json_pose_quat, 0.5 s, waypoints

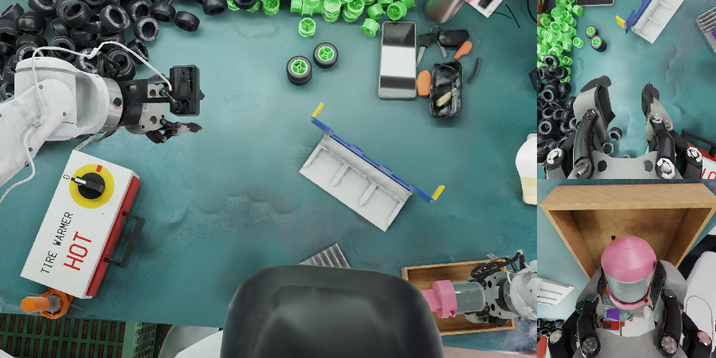R 190 -347 52, -4 21 -98, -99 -16 0, 58. L 441 171 285, 18 -69 -70, -98 -10 -16, 35. Camera 167 31 1299, 17 1 -99, 7 -100 0
{"right": {"position": [0.190, -0.347, 0.052], "rotation": [0.069, -0.757, 0.644, 0.085], "gripper": 0.058}, "left": {"position": [0.441, 0.171, 0.285], "rotation": [0.200, 0.663, -0.641, 0.331], "gripper": 0.035}}

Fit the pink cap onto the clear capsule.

{"right": {"position": [0.191, -0.347, 0.051], "rotation": [0.070, -0.757, 0.644, 0.084], "gripper": 0.019}, "left": {"position": [0.441, 0.171, 0.284], "rotation": [0.200, 0.662, -0.641, 0.331], "gripper": 0.036}}
